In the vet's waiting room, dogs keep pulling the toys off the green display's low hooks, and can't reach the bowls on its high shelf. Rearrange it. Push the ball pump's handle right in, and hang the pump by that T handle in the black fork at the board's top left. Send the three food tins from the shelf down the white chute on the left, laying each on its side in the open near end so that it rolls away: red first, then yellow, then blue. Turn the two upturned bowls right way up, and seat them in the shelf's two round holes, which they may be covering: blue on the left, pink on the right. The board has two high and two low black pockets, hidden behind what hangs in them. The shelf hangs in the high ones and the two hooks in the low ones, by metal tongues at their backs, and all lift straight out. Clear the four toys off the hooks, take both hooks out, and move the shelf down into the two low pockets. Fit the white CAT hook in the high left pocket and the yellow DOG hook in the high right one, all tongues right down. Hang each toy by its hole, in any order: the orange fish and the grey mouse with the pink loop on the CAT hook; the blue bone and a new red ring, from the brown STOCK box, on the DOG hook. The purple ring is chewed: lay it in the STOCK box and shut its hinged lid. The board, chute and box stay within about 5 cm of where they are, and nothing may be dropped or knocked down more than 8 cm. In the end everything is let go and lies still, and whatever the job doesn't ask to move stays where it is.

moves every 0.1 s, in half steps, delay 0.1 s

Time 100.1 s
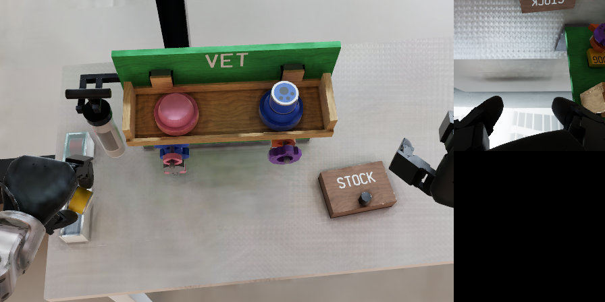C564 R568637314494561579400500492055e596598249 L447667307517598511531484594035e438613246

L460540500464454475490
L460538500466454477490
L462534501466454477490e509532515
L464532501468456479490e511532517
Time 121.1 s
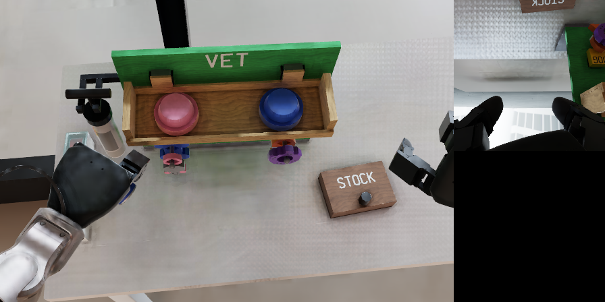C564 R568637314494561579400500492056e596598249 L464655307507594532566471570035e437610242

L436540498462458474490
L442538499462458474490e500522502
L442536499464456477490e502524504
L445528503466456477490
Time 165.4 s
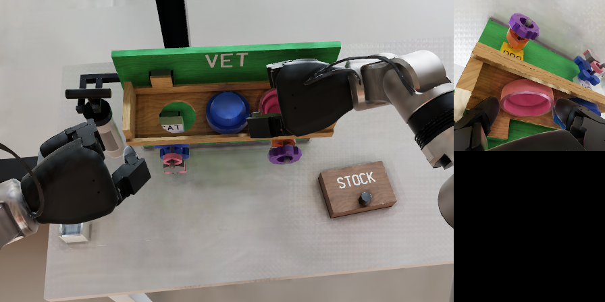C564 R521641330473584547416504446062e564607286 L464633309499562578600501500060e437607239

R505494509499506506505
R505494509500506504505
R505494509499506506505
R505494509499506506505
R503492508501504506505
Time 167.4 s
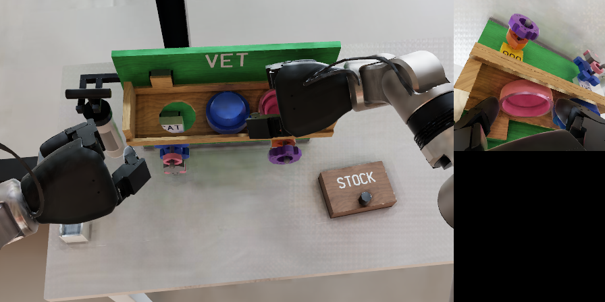C564 R521641330474585546416504446063e564607286 L464633309499562578600501500060e437607239

R507492509501504506500
R507492509502504504500
R505492509502506504500
R507492511502506504500
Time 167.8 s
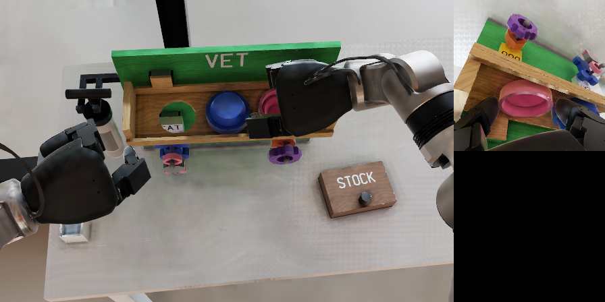C564 R521642330473585546416503445063e564607286 L464633309499562578600501500060e437607239

R505490511501506506500
R507490511501506506500
R505490509501504506500
R506466501501504506500
R507442495501504506500
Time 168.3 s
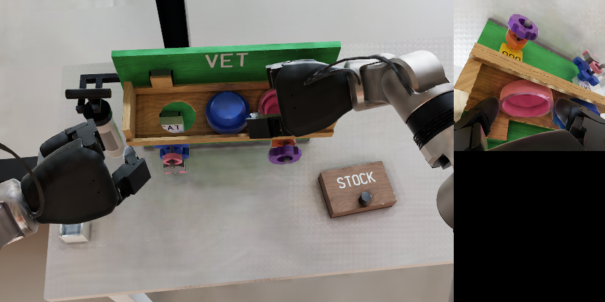C564 R521641330473585546416503446063e564607285 L464633309499562578600501500060e437607239

R491438489503518508495
R475450486505532512495
R459466484506544519500
R451470489508552519500
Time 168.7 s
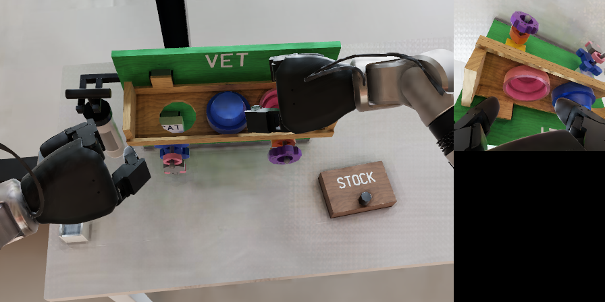C564 R520635328481583553409505459063e570606283 L464633309499562578600501500060e437607239

R446472495506556519500
R448474499505560516500
R450480501503562514500
R454484502503562512500
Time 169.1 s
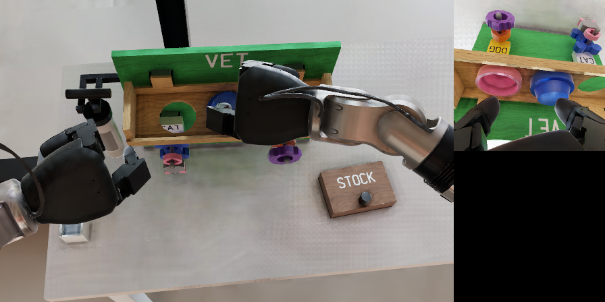C564 R510633326493580560401503485062e571612283 L464633309499562578600501500060e437607239

R463486505503558510500
R473490510503556506500
R491494513502538504500
R503492514502522504500
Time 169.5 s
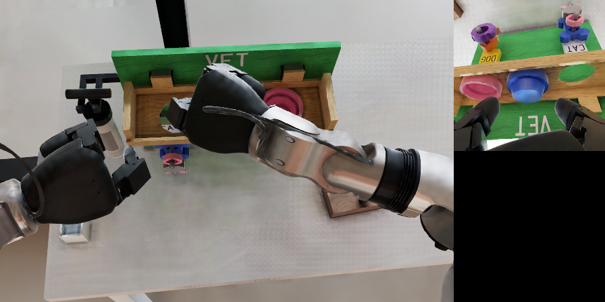C564 R502632324508579560401500514062e563616285 L464633309499562578600501500060e437607239

R511492515502512504500
R507494513502508504500
R505494511502506504500
R505494511502504504500
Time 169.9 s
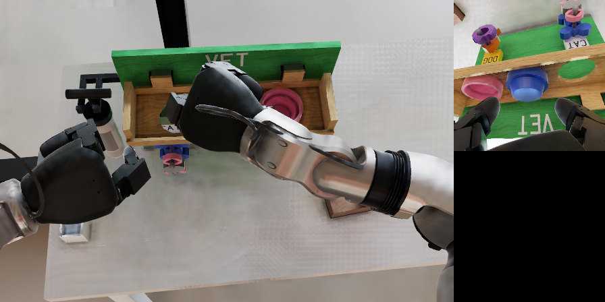C564 R502632324511579560402500519062e562616286 L464633309499562578600501500060e437607239

R505494511
R505494511502504504500
R505494511502506504500
R505494511502506502500
R507496511500506502500
R507496511
R505494511500504504500
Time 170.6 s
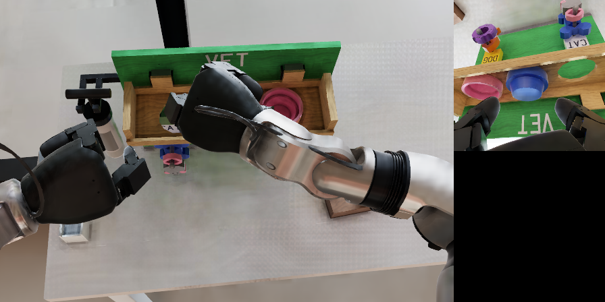C564 R502632324512579560402500519062e561616286 L464633309499562578600501500060e437607239

R505494511500504504500
R505494511500506504500
R505494511500506504500
R505494511500506504500
R505494511500506504500
R505494511500504504500
R505494511499504506500
R505494511499504506500
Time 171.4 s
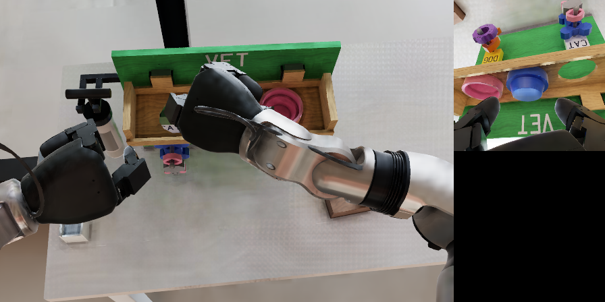C564 R502632324512579560402500519062e561616286 L464633309499562578600501500060e437607239

R505494512500506504500
R507494513500506504500
R507494513500506504500
R507496511500506504500
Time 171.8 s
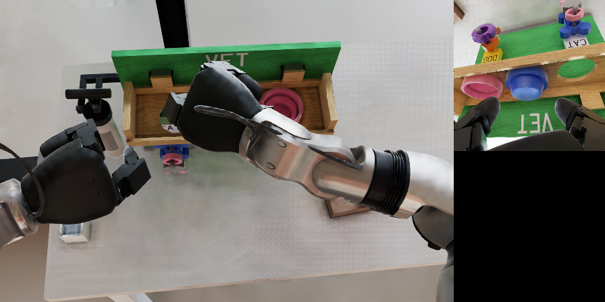C564 R502632324512579561402500519062e561616286 L464633309499562578600501500060e437607239

R507496511500506504500
R507506515500506504500
R508516521500506504500
R510520525500506504500
R510518523500506504500
R509510517500506504500
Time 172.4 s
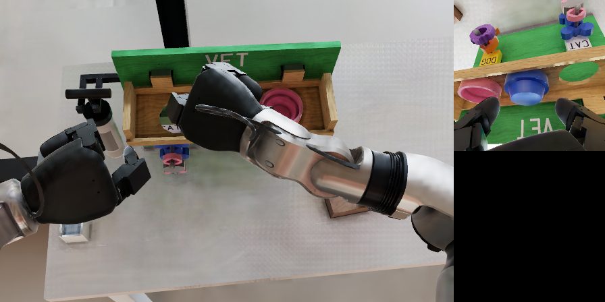C564 R502635326512579560402500519062e561617285 L464633309499562578600501500060e437607239

R507510517500506504500
R507510517502506504500
R508512519502506504500
R510512521500506504500
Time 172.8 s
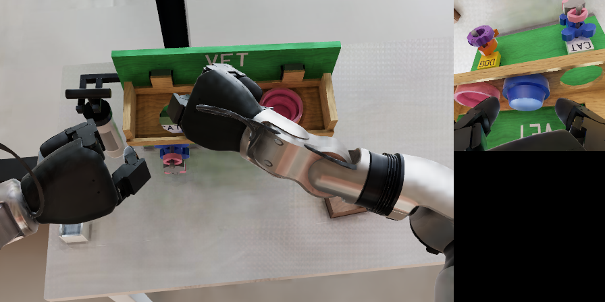C564 R502637327512579560402500519062e561618285 L464633309499562578600501500060e437607239

R508508519500506504500
R507504515500506504460
R507502511500504502460
R507500509500504502468
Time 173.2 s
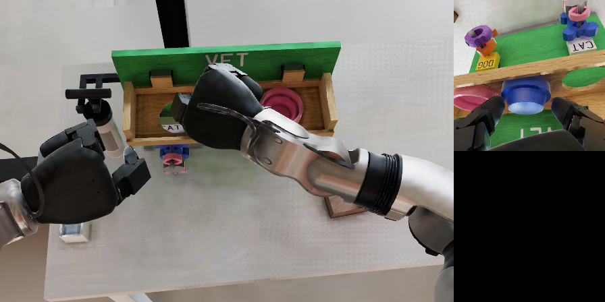C564 R502638328512579560402499520047e561619285 L464633309499562578600501500060e437607239

R507500509500504502480
R507500509500506502480
R507502509500506502480
R507500509
R507500509
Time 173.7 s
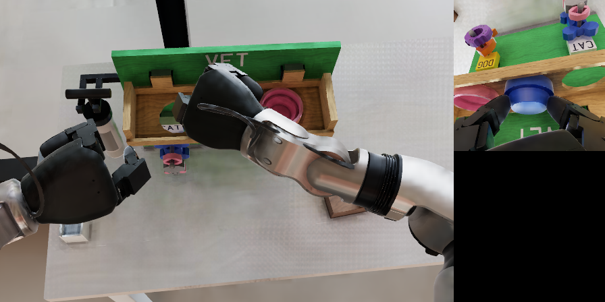C564 R502638328512579561402499520041e561619285 L464633309499562578600501500060e437607239

R507500509
R507500509
R507500509
R507502509
R505502507
R504500504
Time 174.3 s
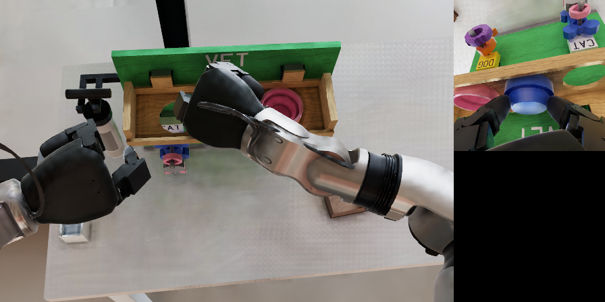C564 R503638328512579560402499521041e561619285 L464633309499562578600501500060e437607239

R504500504
R504502504
R504502502
R502500502
hold
R504502504
R504502504
R502500502
R502500502
hold
R504502502
R504502502
R504500502
R504502504
R504502504
R504502504
hold
R502478502 L514500495493496483517
R502456502 L529500493487492469517
R502448496497498510490 L539496491480488452514
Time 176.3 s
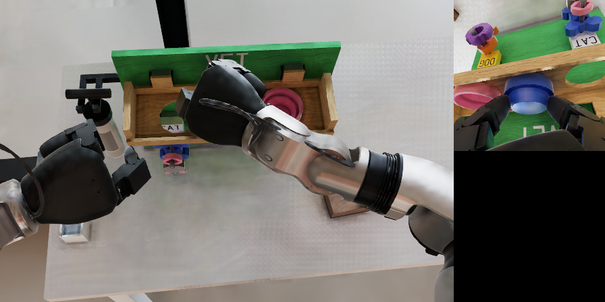C564 R503637329513579560403499523041e561619285 L465634309500564577600497502065e437607239

R503452490496496522490 L543494492479486446510
R508468481495496534490 L543496492477486444508
R508478477494494542490 L541496492475486442507
R506482474494494544490 L539494493473486441506
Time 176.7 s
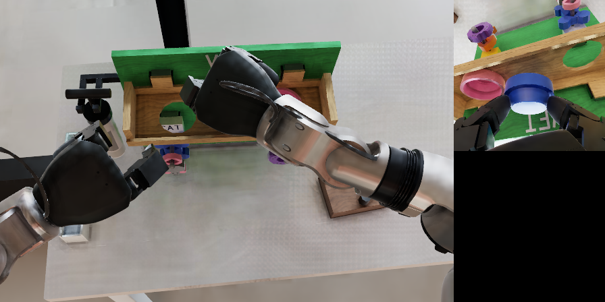C564 R505632328503582558403488522041e565618284 L472634307515571569594469512071e437609239

R504480474496494544490 L535496493473486441506
R506480474496496546490 L533496495473486441505
R508480475496496546490 L530498497473488443505
R508478475496496546490 L528498497473488443505
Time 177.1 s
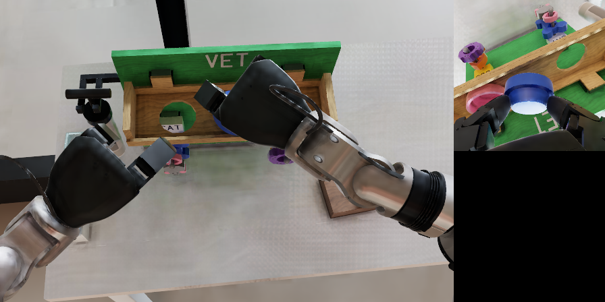C564 R507631324482583553409466522041e571624280 L478633306534572560577442526072e437612239

R508478475496494546490 L528500497471488443505
R510480475496494544490 L528502497471490441505
R510482475496494544490 L528502497471490441505
R509482473496496544490 L526502496471492443505
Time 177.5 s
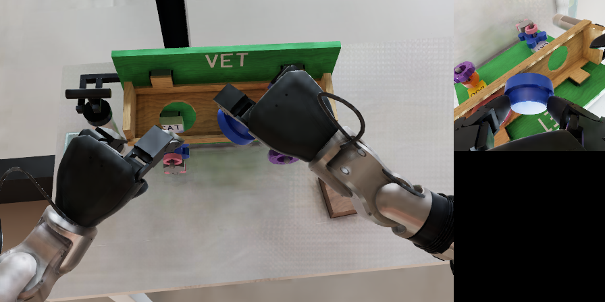C564 R510630320460577549420444523041e576630275 L483633306554566552552425541072e437617240

R511482473494496546490 L524500496473492443505
R511480473494496544490 L524500498473492443505e510546499
R511482473496494544490 L526502498473492443505e512548499
R509482471496494546490e505536462 L526498500473494443505
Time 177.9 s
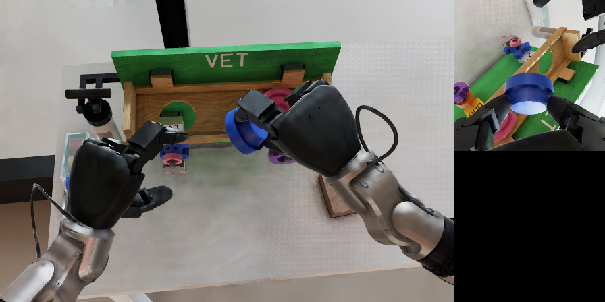C564 R512629316441567546437427526041e579635269 L487634306572552546522420556072e438623240

R509484471494492546490e502538458 L526496502475496444505
R504484478497494532490 L524498502473496443500
R501486488503496514490 L526498502473496443500
R495490491503496506490 L526500502473498443500
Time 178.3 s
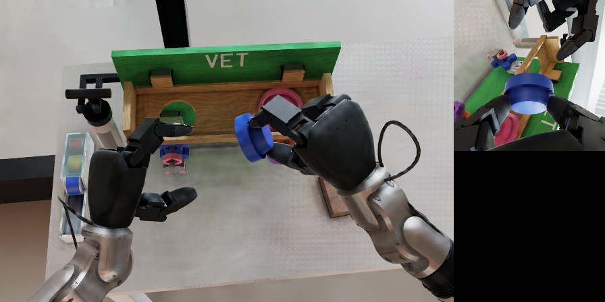C564 R514627313427554543454416528041e579640263 L491633307585529543490429569073e442632241

R495494491 L528500503473500441500
R495496491 L530500505475502444500
R497498492 L533498507475502445500
R497498492 L548490506483502466500
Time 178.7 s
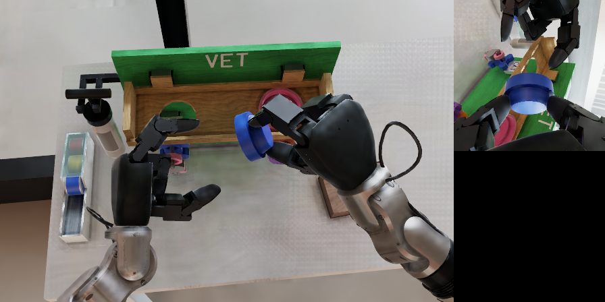C564 R514627313427553543455415527041e579640263 L495633309591507541469445577073e446638243

R497496494 L560478505491502483500
R495496493 L546482498496504496500
R495496493 L525496494
R495496491 L511502493e506508497
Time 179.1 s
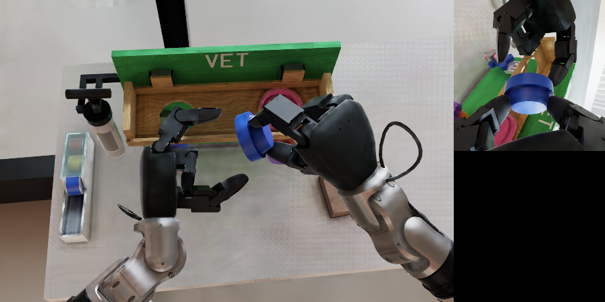C564 R514627313427553543455415527041e579641263 L502630311591499542463453580073e450642247

R495496491 L509498493
R495496491 L509498493
R495498493 L509494493
R495498493 L509496493
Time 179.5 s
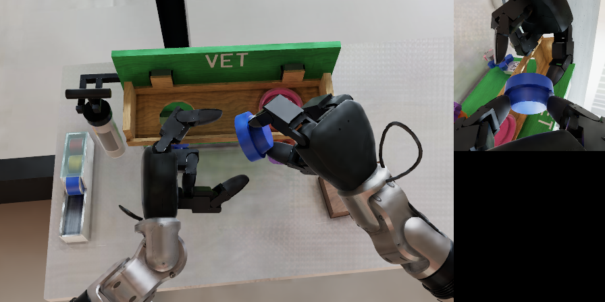C564 R514627312427553543455415527041e579641263 L503631311591500542463454581073e451643247

R497498494 L509496491
R497498494 L509496491
R496500496 L509496491
R496500496 L509496493
R496500496 L509496493
R496500496 L509496493
R496500496 L509496493
R496500496 L509496493
R496500496 L509496493
R498500496 L507498495
L502500496
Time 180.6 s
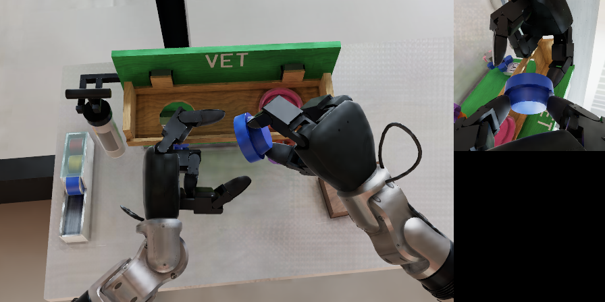C564 R514626312426552542455415527041e579641263 L503630310591499540464453581073e451643247

hold
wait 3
L510494501500502504500
L520486506497502506500
L521486508497500506500
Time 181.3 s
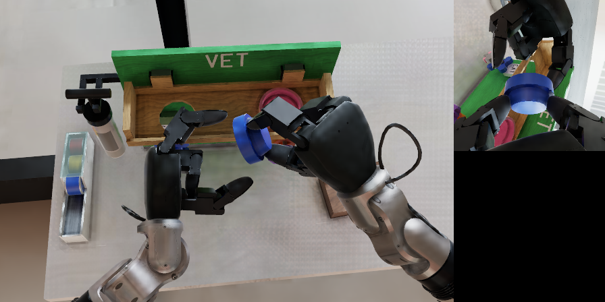C564 R514626312426552542455415527041e579641262 L504630310592500540465452581073e451643248

L520492506
L516498503496500502500
L516496503
L516494503
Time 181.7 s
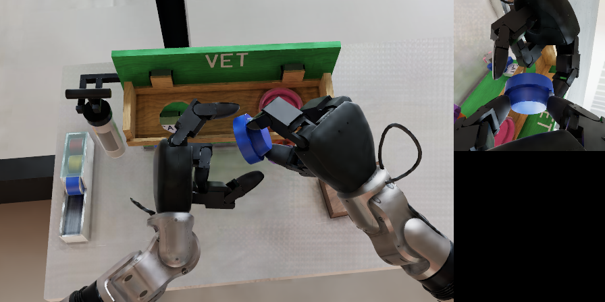C564 R514626312426552542455415527041e579641262 L508628311592503540466452581073e453642251

L512496503
L508498503498500500463
L504500502498500500463
L502500500498500500474
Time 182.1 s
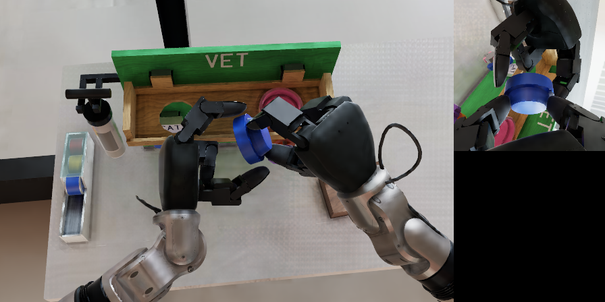C564 R514626311426552542455415527041e579641262 L509627311592503540466452581063e453642253

L502500500498502500483
L502500500498502500483
L502500500498502498483
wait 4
R500500502500500500525
R500500502500500500525
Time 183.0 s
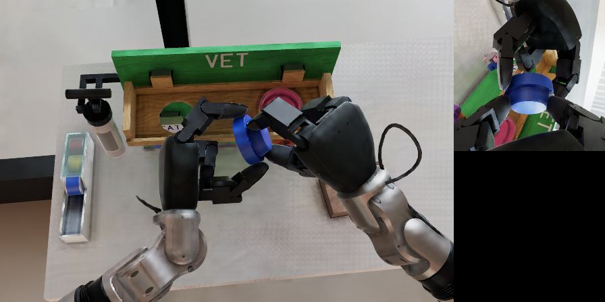C564 R514627311426552542455415527041e579641262 L509627311592503540466452581059e454642253

R500498500500500500518
R498498500500500500513
R498498500500500500509
R498500500500500498507
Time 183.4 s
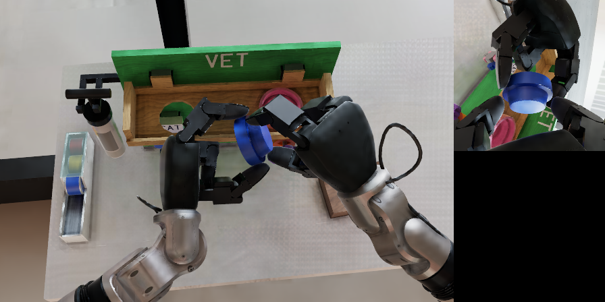C564 R514627312426552542456415527054e579641262 L509627311592503539467453582059e454642253

R498500498500498500506
R496498498500498500506
R496498498500498500505
R524488502500498498505 L486504501503500512490
R550478507502498498505 L470510501508500523490
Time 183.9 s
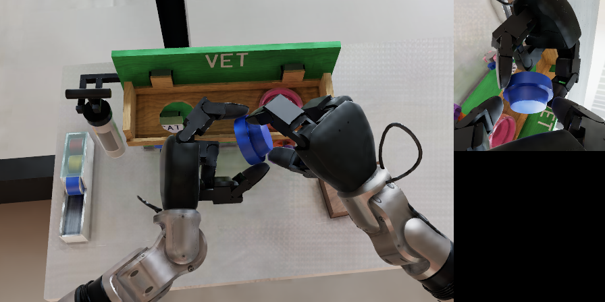C564 R514626312426552542455415527055e580640262 L509627311592503539467453582059e453642253

R556484507509496487509 L469508505514504539490
R548492504514494479509 L477500510520506548490
R542502506519494470508 L483500514521508556490
R538508505519496468506 L483504514519508558490
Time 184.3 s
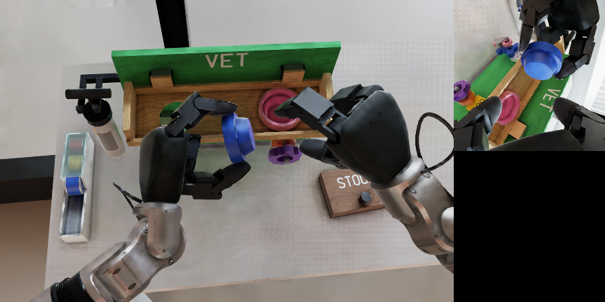C564 R523624313431557545446418521058e586634260 L505628313590521537481440578059e448636253

R538512505523496464506 L480508516519506560490
R540514506526496462505 L480508518519506560490
R540514506524494462505 L478508520519508560490
R540514506524494462505 L476506520517508560490
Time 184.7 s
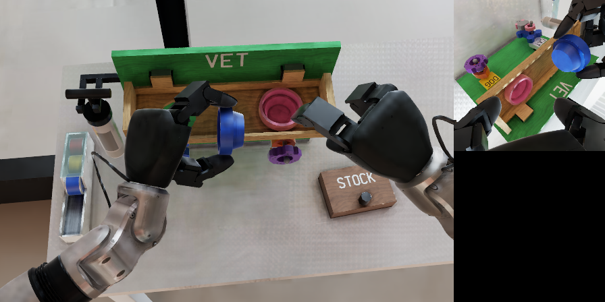C564 R530626314443564551429430509059e591627259 L502628315581547536509430571059e445628255

R540512506524496462505 L476506520517510560490
R542512506526496460505 L476508522517510560490
R541512508524496462505 L474510524517510560490
R541514508524496462505 L472510524517510560490
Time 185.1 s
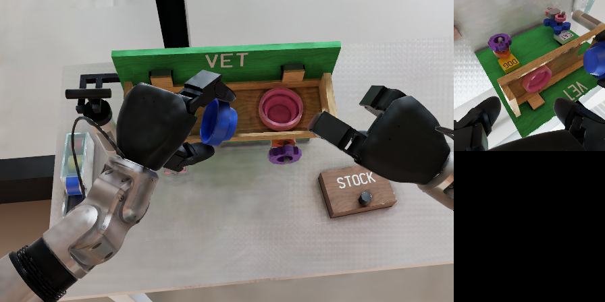C564 R537629314457568559414448497059e594621257 L499628318563568536539431561059e443621257

R541514508524496462505 L468510523517510560490
R543512508524498460505 L468510525515510560490
R543512508524498460505 L466510525515510558490
R543512508524498460500 L466510525515510558490
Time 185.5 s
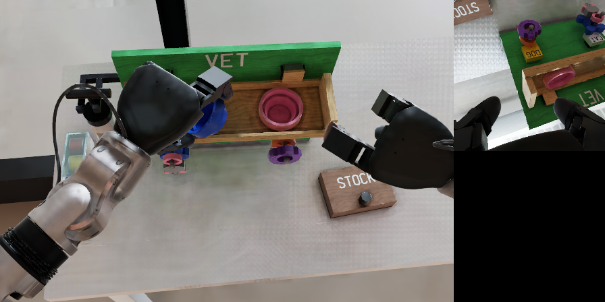C564 R543631315471567568405471488060e595617255 L496629321540583539566444551059e444615259

R545512508524496460500 L466512523513512557490
R547514508526496458500 L464512525513512559490
R533510507516500473500 L464516525513512559490
R520502506509502487500 L464518525513512559490e512490517
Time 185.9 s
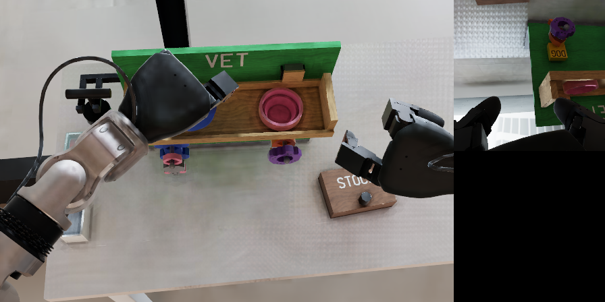C564 R550634315483563576402496481060e596613253 L493631324514589543586467538059e445611262

R509496507 L464518525511512555490
R508496505 L462512525511510553490
R508498505 L470500519509504535490
R506498505 L481502510503500516490
